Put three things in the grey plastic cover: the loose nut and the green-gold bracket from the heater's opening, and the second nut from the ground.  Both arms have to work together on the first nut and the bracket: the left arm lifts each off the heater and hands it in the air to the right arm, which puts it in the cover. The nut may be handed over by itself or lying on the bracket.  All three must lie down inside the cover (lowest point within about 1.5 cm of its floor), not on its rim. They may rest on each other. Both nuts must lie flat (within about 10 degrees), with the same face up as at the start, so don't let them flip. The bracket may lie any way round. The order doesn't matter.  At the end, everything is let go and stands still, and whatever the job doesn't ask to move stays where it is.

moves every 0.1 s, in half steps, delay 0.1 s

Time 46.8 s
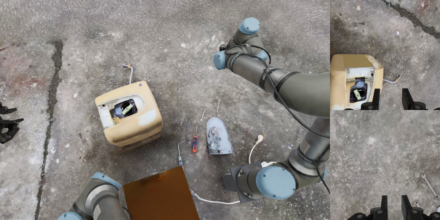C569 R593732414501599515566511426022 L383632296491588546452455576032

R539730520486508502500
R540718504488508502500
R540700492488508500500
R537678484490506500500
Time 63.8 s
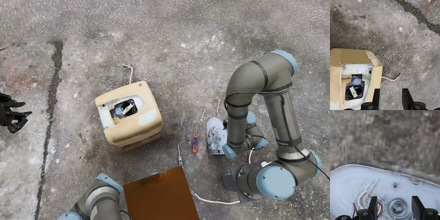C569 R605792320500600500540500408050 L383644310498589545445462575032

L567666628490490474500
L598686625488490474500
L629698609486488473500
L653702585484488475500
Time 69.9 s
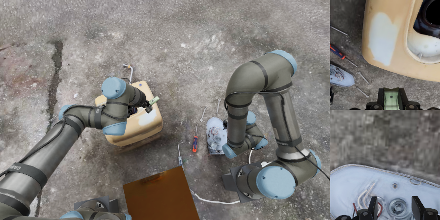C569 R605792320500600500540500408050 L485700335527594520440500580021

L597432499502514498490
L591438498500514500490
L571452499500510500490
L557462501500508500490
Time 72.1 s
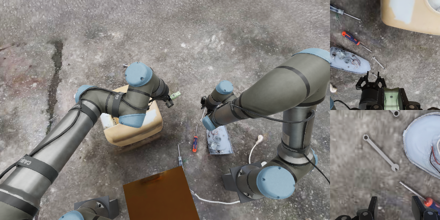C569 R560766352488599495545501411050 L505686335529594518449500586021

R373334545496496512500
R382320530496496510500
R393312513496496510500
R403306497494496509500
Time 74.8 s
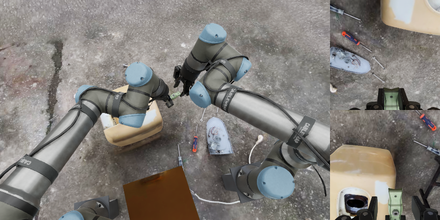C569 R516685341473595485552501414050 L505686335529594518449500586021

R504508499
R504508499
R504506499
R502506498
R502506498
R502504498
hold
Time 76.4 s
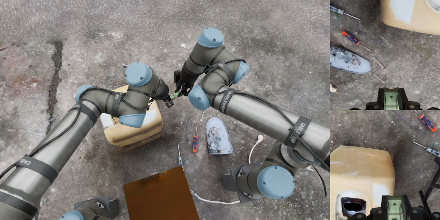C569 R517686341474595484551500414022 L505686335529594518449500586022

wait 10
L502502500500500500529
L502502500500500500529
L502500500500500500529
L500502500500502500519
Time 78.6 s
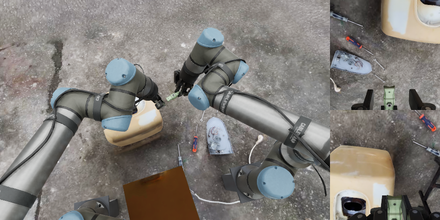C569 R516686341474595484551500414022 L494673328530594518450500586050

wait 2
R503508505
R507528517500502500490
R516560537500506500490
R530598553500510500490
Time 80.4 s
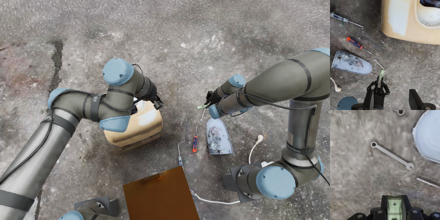C569 R577780358470595495518501402022 L494673328530594518450500586050

R612596420498516500490
R593576424498514500490
R574558431500512500490
R554540442500508500490
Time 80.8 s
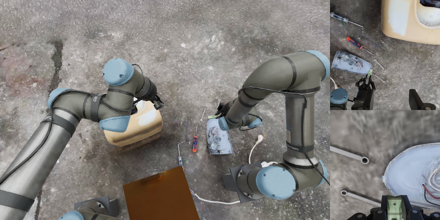C569 R594795346469595498509500400022 L494673328530594518450500586050

R533524461
R516510478
R506504489
R503500492
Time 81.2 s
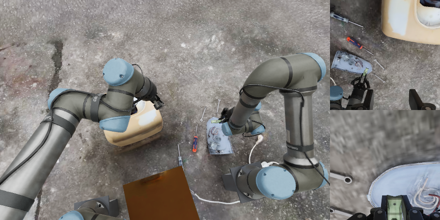C569 R598798342469595499507501400022 L494673328530594518450500586050

R501500492
R501500492
R501500492
R501500494
hold
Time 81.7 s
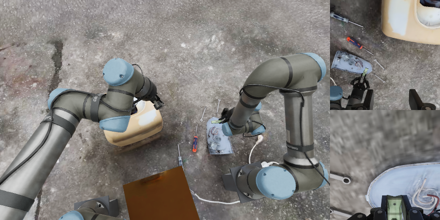C569 R599798341469595498507501400022 L494673328530594518450500586050

hold
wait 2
R498510502
R493522503498502500490
R491530505
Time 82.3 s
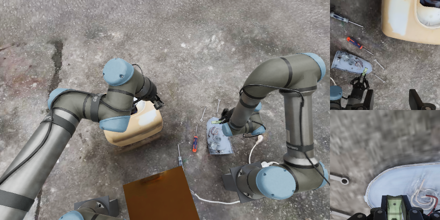C569 R599799340470595497507500400022 L494673328530594518450500586050

R491532509
R495528507
R497526508
R499518508
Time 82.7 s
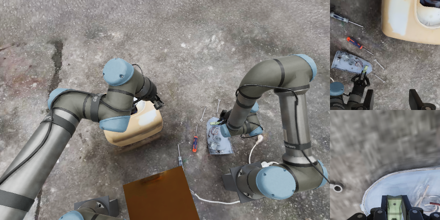C569 R598805340470595497506499400022 L494673328530594518450500586050

R499514508
R499508508
R499506508
R499502508502500500514
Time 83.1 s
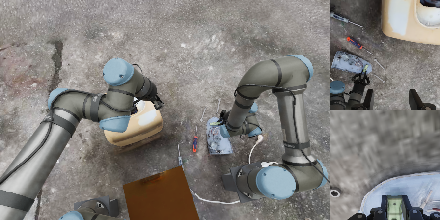C569 R598807340470595497506499400022 L494673328530594518450500586050

R499500508502500500509
R499500508502500500509
R499500506
R499488504
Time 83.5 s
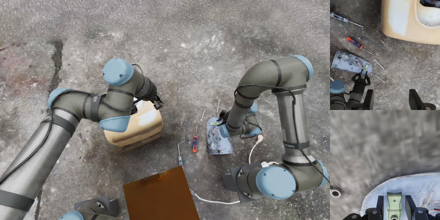C569 R598807341469595498506499400031 L494673328530594518450500586050

R500476502
R500446502
R500424498
R500424498
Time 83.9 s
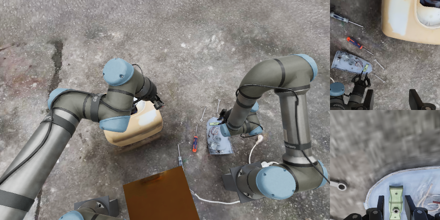C569 R597799341469595498506500400031 L494673328530594518450500586050

R500442498
R500472498
R501488496
R501500496
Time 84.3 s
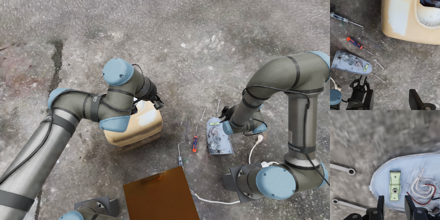C569 R597792342469595498506500400031 L494673328530594518450500586050

R501500496
R501500494
R501500494
R501500496
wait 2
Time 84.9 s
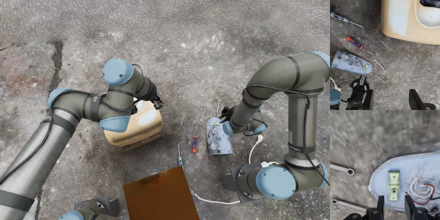C569 R597792341469595498506500400031 L494673328530594518450500586050

hold
hold
hold
hold
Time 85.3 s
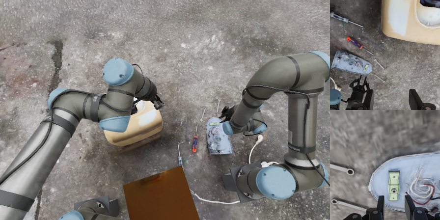C569 R597792341469595498506500400031 L494673328530594518450500586050

hold
hold
hold
hold
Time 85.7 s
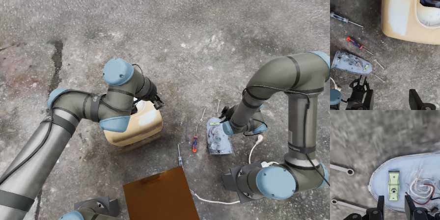C569 R597792341469595498506500400031 L494673328530594518450500586050

hold
hold
hold
hold
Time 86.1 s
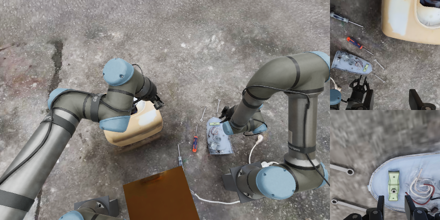C569 R597792341469595498506500400031 L494673328530594518450500586050

done
